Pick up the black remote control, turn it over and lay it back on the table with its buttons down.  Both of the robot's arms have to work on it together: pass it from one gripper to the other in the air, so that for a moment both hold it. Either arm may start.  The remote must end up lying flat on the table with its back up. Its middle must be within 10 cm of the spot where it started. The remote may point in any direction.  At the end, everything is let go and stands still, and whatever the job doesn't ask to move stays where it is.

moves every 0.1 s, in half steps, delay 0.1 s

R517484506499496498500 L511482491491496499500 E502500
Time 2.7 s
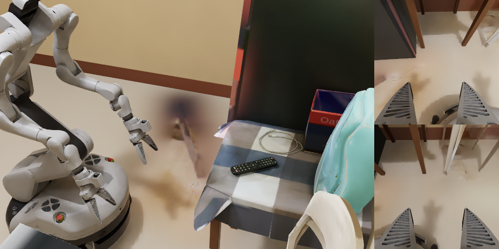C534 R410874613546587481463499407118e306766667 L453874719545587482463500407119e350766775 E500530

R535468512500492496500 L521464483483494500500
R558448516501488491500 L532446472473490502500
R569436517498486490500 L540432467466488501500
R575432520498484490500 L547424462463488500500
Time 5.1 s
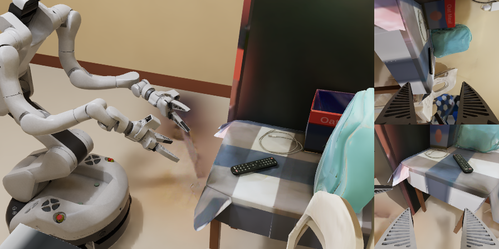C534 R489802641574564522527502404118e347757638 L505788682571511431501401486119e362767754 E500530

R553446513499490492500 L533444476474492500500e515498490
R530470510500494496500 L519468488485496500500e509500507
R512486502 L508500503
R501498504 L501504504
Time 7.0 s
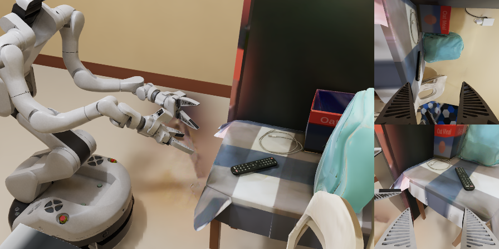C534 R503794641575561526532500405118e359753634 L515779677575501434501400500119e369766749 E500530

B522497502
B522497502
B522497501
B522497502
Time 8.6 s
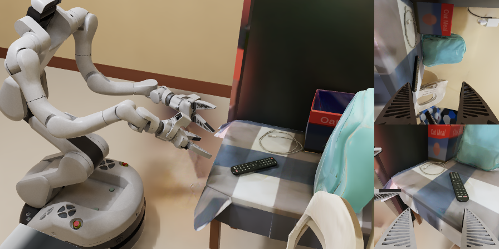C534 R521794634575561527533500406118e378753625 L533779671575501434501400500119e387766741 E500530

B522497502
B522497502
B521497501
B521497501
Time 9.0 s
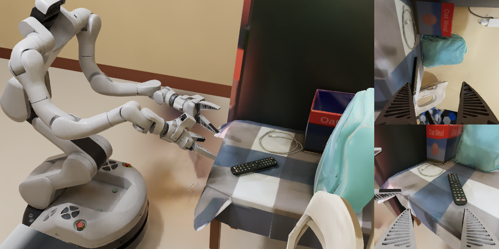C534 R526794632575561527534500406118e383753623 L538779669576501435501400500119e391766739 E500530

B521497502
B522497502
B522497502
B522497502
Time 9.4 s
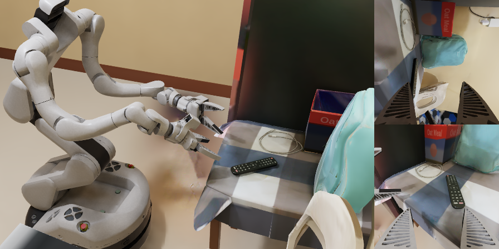C534 R531794630575561527534500406118e387753621 L542779667576501435501400500119e396766737 E500530

B522497502
B522497502
B522497502
B522497501
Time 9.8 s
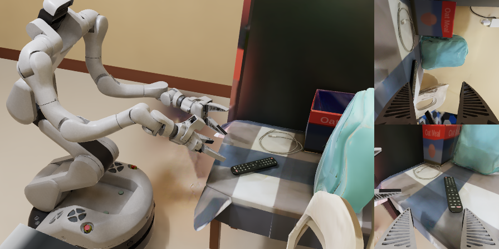C534 R535794629575561527534500406118e392753619 L547779666576501435501400500119e400766735 E500530

B522497501
B521497502
B521497502
B521497502
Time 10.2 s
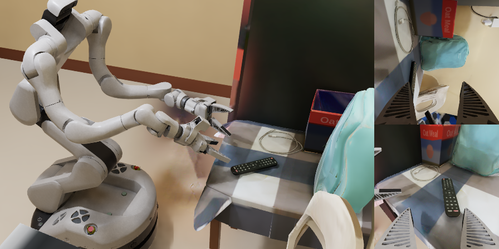C534 R540794627575561527534500406118e397753617 L552779664576501435501400500119e405766733 E500530

B522497502
B522497502
B522497502
B522497502
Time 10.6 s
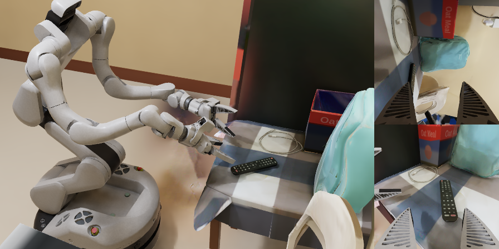C534 R545794626575561528535500406118e402753615 L556779662576501435501400500119e409766731 E500530

B522497502
B522497502
B522497501
B522497501
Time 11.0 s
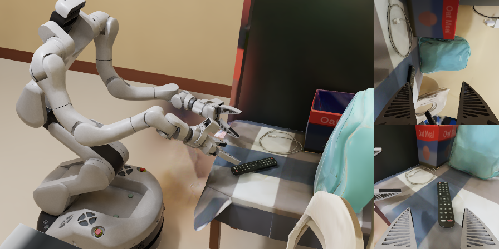C534 R549794624574561528535500406118e406753613 L561779661576501436501400500119e413766729 E500530

B522497502
B522497502
B521497502
B521497502
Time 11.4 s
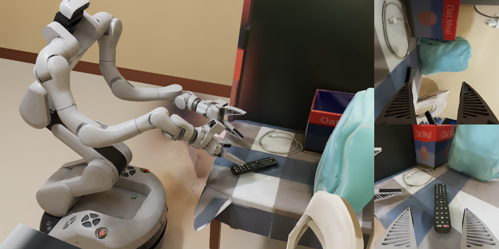C534 R554794622574561528535500406118e411753611 L566779659577501436501400500119e418766727 E500530

B521497502
B522497502
B517498501
B512498501
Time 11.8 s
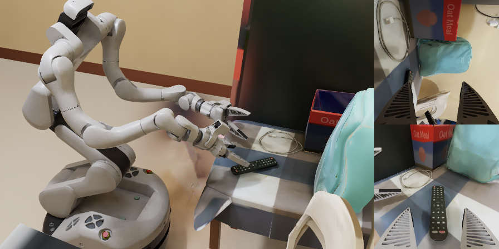C534 R559794621574561528535500406118e415753609 L570779657577501436501400500119e422766725 E500530

B507498501
hold
hold
hold
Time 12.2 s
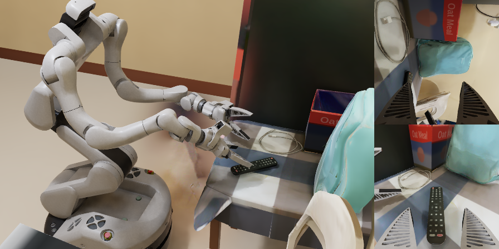C534 R561794620574561528535500406118e418753608 L572779657577501436501400500119e424766724 E500530

hold
R503506501
R508512504
R510518505
R512520504
R514524503
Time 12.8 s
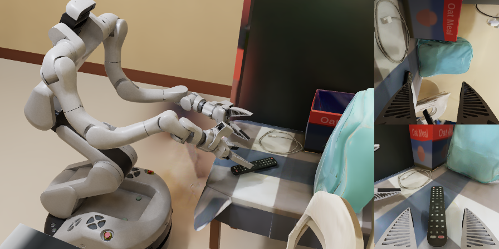C534 R562797621574561529536501407118e418753609 L572779657577501436501400500119e424766724 E500530

R514524503
R514522503
R513520502
R511514500
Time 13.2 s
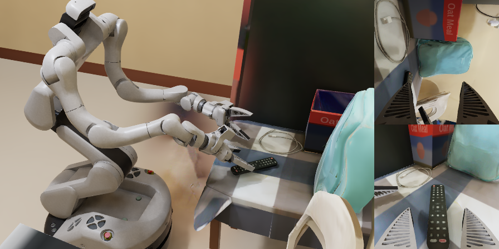C534 R564801623574561529536501407118e419752611 L572779657577501436501400500119e424766724 E500530

R508512499
R508514499
R510516498
R508508499
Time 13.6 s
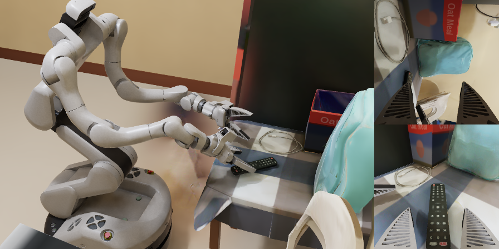C534 R566804623574561529536501407118e420752612 L572779657577501436501400500119e424766724 E500530

R506506500
R506510500
R506512498
R508510497
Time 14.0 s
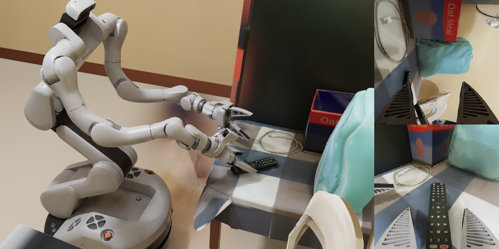C534 R567806624574561529536501407118e421751613 L572779657577501436501400500119e424766724 E500530

R506508498
R506506498
R506508498
R506508498
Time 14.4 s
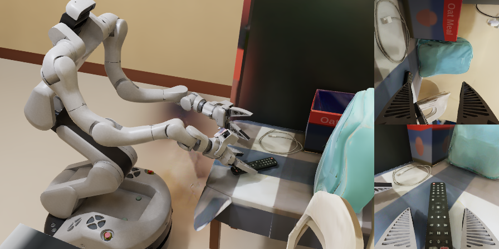C534 R568808624574561529536501407118e422751613 L572779657577501436501400500119e424766724 E500530

R504506499
R503506497
R503506497
R505506496
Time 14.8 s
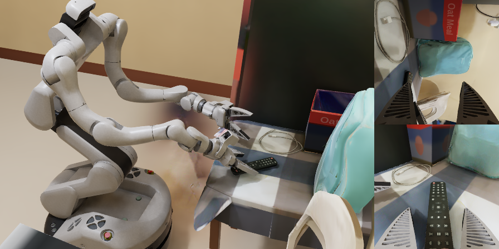C534 R569809624574561529536501407118e423751614 L572779657577501436501400500119e424766724 E500530

R506504498
R503502497
R503504497
R503506497
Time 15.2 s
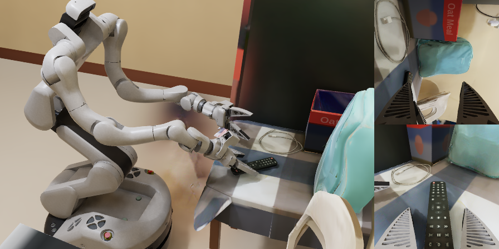C534 R569810625574561529536501407118e423750614 L572779657577501436501400500119e424766724 E500530

R503506497
R504504499
R504506499
R503506497
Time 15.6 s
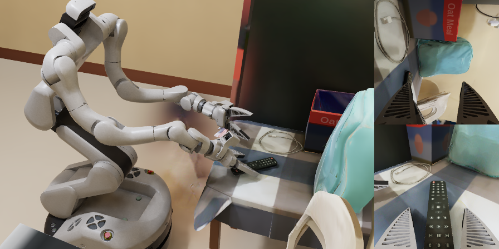C534 R570811625574561529536501407118e423750615 L572779657577501436501400500119e424766724 E500530

R503504497
R503500497
R501500497
R501502496
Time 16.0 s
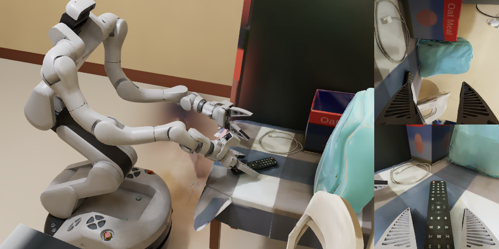C534 R570811625574561529536501407118e424750615 L572779657577501436501400500119e424766724 E500530

R501502496
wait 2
R499500498501500497460 L502500493
R499500498501500497460 L505500485
R497504499500500500460 L508500480500502500500
R500500500500500500460 L508496480e519500529
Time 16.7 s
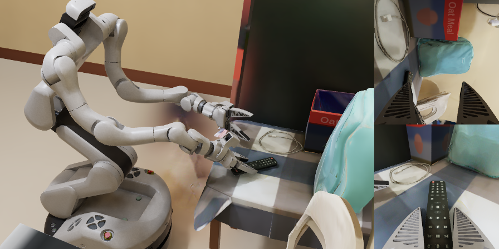C534 R570811625575560529536500407069e423750615 L572779655577501436502400500119e424766724 E500530

R500500500500500500460 L508496480502504499500e520500537
R500500500500500500460 L509514497
R500500500500500500460 L507506489500502500500
R500500500500500500460 L508496482
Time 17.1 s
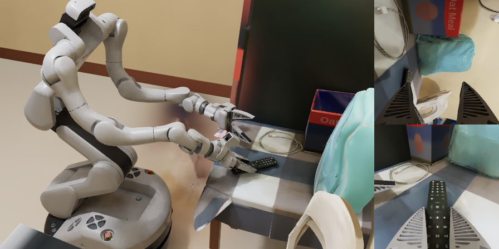C534 R570811625575560529536500407054e423750615 L573780651575502434502400499119e428766728 E500530

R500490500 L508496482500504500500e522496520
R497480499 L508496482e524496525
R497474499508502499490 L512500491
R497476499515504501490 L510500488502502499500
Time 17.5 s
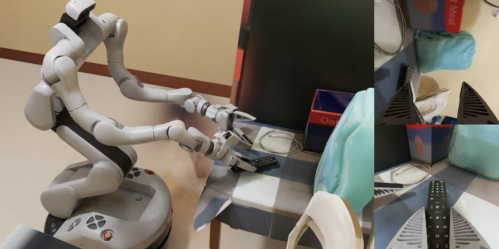C534 R570808624575559529535501406041e423750614 L574779647574502433502400500119e431765731 E500530

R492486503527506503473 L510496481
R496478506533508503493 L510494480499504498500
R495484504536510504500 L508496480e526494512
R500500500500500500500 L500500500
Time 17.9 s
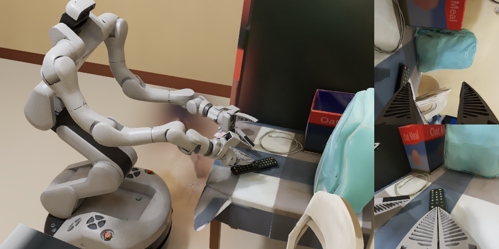C534 R570802624577554535530519406000e424750614 L576779643572501431502400500119e434765731 E500530

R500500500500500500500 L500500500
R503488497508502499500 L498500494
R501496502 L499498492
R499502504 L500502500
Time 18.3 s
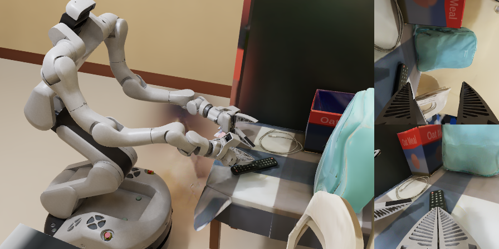C534 R570801624577553536529521407000e424749614 L576779643572501431501400500119e435764732 E500530

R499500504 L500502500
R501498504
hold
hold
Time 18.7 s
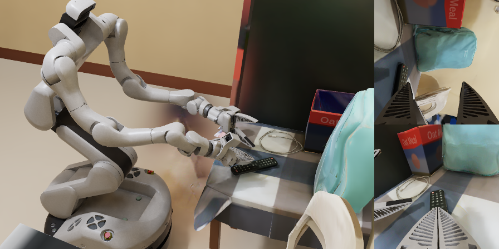C534 R570801624577553537529522407000e424749614 L576779643572501431501400500119e435764732 E500530

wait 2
R500498500500500500540 L498500507
R500496500500500500540 L495500517
R500494500500500500540 L496500523500498500500
R500492500500500500540 L493500522
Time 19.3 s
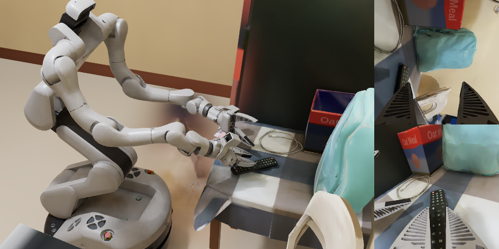C534 R570801624576553537529522407039e424749614 L575779645573501431501400499119e434764733 E500530

R501500502491498499540 L493498522498496501500
R501508502485496499540 L493498522
R502514499480496499540 L495500521e490502519
R503514497480496499529 L496500518499498503500e493502522
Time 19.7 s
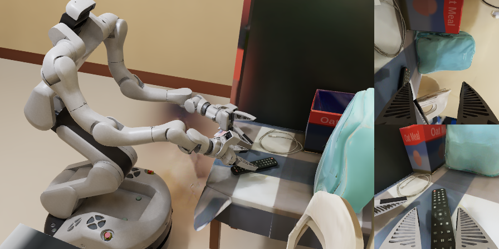C534 R570803625575556535531517406099e424750614 L574779648574501433501400500119e431765734 E500530

R503512497482496498513 L498502518
R502510495485496499500 L497500516
R502510495489498498500 L497500514500498500500
R504508494489498498500 L496500512
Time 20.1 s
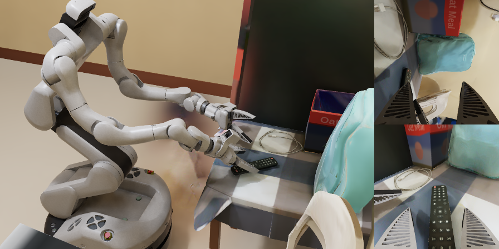C534 R570806626575559531534506406118e424750614 L574779651575502434502400499119e430765737 E500530

R501512496489498500500 L498500511
R500510494494500500500 L499498509
R502508493 L499498509
R500510494 L497498510498498501500
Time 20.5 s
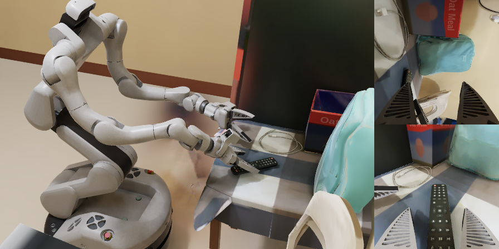C534 R570807626574560529535502406118e424750614 L573779653575502434502400499119e429766737 E500530

R501510496 L497498510
R501510497 L498498507e496500512
R499510498 L499498509
R499508498 L500500511
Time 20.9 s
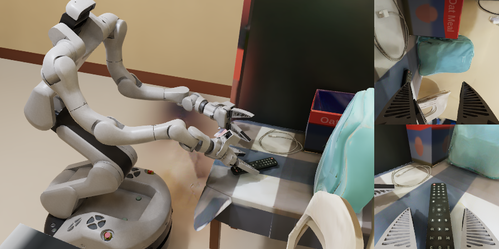C534 R570808625574560529535502406118e424750615 L573779654576502435502400500119e428766738 E500530

R499510496 L501500508
R499510496 L500498506
R499510498 L498498507500498500500
R499510498 L498498507
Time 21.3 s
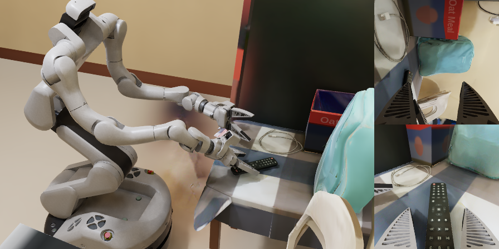C534 R570809625575560529535502406118e424750615 L573779655576502435502400499119e428766739 E500530

R499510498 L498500507
R499508496 L498500507
R499508496 L499500509
R499510496 L498500507
